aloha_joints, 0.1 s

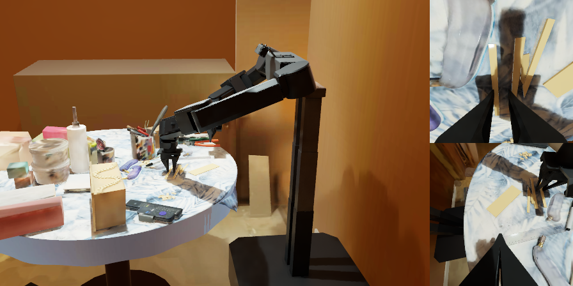R joints -25 61 53 -110 -47 35 29, 294 -171 96, 14 70 -70, 98 -19 0, 0. L joints 69 -1 -101 45 55 -50 -56, 483 -19 16, -2 2 -100, -97 24 2, 24. Camera 476 1786 796, -10 -93 -34, -99 10 0
[1.208, -0.010, -1.767, 0.789, 0.961, -0.879, -0.971, 0.24, -0.433, 1.067, 0.933, -1.918, -0.819, 0.615, 0.512, 0.00]

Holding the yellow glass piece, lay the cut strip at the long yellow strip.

[1.256, -0.075, -1.738, 0.918, 1.028, -0.845, -1.046, 0.25, -0.433, 1.067, 0.933, -1.918, -0.819, 0.615, 0.512, 0.00]
